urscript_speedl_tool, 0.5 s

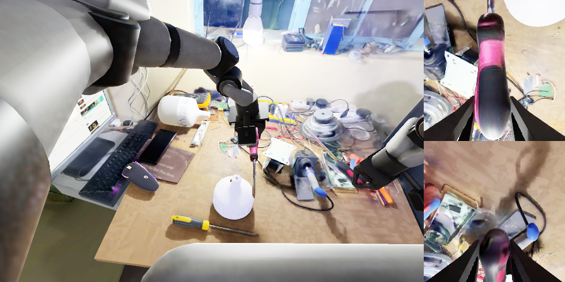R 389 467 306, -3 99 17, -87 6 -49, 30. L 118 425 435, 27 96 1, -95 26 15, 33. Base. Camera 617, 0 72 70, 100 0 0

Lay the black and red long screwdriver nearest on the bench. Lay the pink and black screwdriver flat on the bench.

speedl(in_tool([0.000, 0.000, 0.000, 0.00, 0.00, 0.00]), a=5) # right
rq_move(255) # right
speedl(in_tool([0.000, 0.000, 0.000, 0.00, 0.00, 0.00]), a=5) # left
rq_move(255) # left
set_base([-0.047, 0.012, 0.000])
